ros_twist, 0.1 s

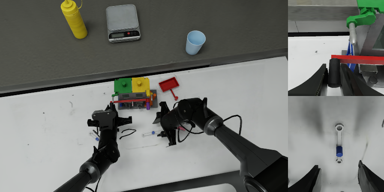R 314 -78 70, -1 39 -92, -100 -4 0, 44. L 413 94 96, 87 -6 -49, -7 -100 0, 13. Camera 161 1 794, 38 -5 -92, -14 -99 0

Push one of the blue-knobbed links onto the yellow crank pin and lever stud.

right_twist: {linear: {x: -0.006, y: 0.025, z: -0.060}, angular: {x: 0.00, y: -0.03, z: 0.05}}
right_gripper: {position: 0.031}
left_twist: {linear: {x: 0.000, y: 0.000, z: 0.000}, angular: {x: 0.00, y: 0.00, z: 0.00}}
left_gripper: {position: 0.000}
